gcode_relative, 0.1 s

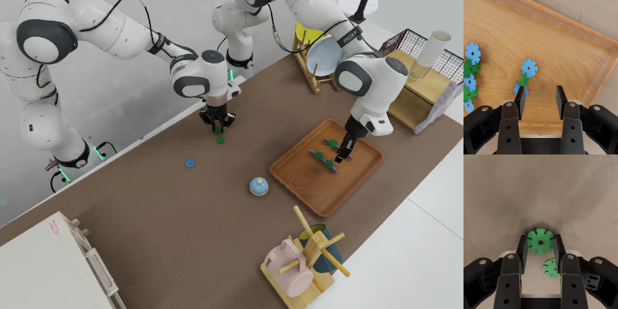R 271 66 19, 2 -1 -100, 80 60 1, 32. L 683 267 98, 2 -27 -96, 36 -90 26, 42. Camera 877 -376 957, -42 36 -83, 65 76 -1

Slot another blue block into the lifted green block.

T1 G91 G1 X1.4 Y-0.9 Z13.2 A-0.3 B-1.5 C1.7 S0.2
T2 G91 G1 X-11.1 Y-10.1 Z4.5 A0.4 B-0.5 C-1.3 S41.4
